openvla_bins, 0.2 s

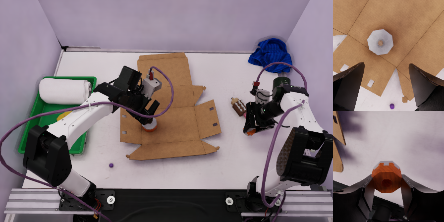R 328 70 947, -33 32 89, 94 5 33, 42. L -85 12 937, 48 14 87, 67 58 -47, 74. Camera 943, 0 -52 -85

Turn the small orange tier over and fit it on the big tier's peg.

110 122 124 125 113 136 0 127 127 122 136 142 125 200
